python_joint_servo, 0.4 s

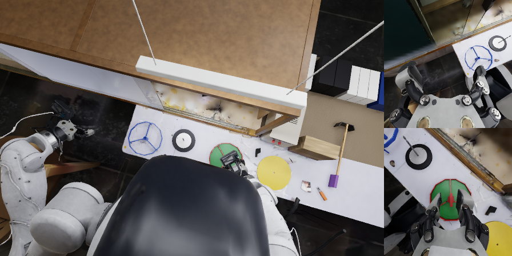R joints -124 -46 81 -132 -69 -9 32, 255 -143 81, 54 52 -67, 69 -72 0, 36. L joints 134 -67 -144 -122 34 -49 -42, 257 447 213, 74 -30 -60, -39 -92 -2, 120. Camera 183 0 1027, 17 4 -98, 25 -97 0
right.servo_j([-2.168, -0.804, 1.417, -2.308, -1.201, -0.156, 0.558])
right.gripper.move(0.036)
left.servo_j([2.338, -1.173, -2.514, -2.124, 0.599, -0.856, -0.727])
left.gripper.move(0.120)

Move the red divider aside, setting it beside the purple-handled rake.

right.servo_j([-2.234, -0.762, 1.494, -2.314, -1.168, -0.188, 0.569])
